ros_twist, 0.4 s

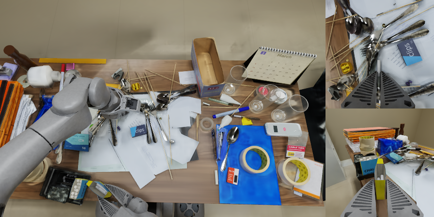R 381 125 48, 44 77 -47, 86 -50 0, 30. L 684 84 21, 20 -10 -97, -97 13 -22, 7. Camera 404 -78 812, 34 2 -94, 3 -100 -1

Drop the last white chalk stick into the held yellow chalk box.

right_twist: {linear: {x: 0.000, y: 0.000, z: 0.000}, angular: {x: 0.00, y: 0.00, z: 0.00}}
right_gripper: {position: 0.028}
left_twist: {linear: {x: -0.023, y: 0.005, z: 0.046}, angular: {x: 0.00, y: 0.00, z: 0.00}}
left_gripper: {position: 0.002}
